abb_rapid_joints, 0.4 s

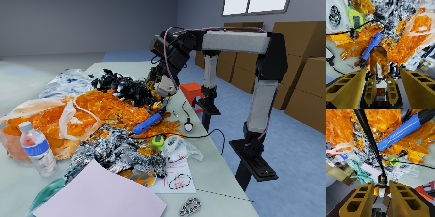R joints 26 96 93 -53 -9 110, 374 -13 239, 43 40 -81, -87 -6 -49, 30. L joints -26 94 96 -58 2 -113, 369 43 257, 48 -27 -83, 87 1 50, 72. Camera 421 641 503, -11 -87 -49, -99 13 -1
T_ROB_R: MoveAbsJ [26.3,96.5,93.4,-52.6,-9.4,109.5], vmax, fine, tool0;
T_ROB_R: g_MoveTo 30.1;
T_ROB_L: MoveAbsJ [-26.3,94.1,96.0,-58.4,1.8,-112.7], vmax, fine, tool0;
T_ROB_L: g_MoveTo 72.0;

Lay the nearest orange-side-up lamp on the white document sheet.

T_ROB_R: g_MoveTo 19.4;
T_ROB_L: MoveAbsJ [-26.3,95.2,93.3,-55.7,1.8,-112.8], vmax, fine, tool0;
T_ROB_L: g_MoveTo 70.8;
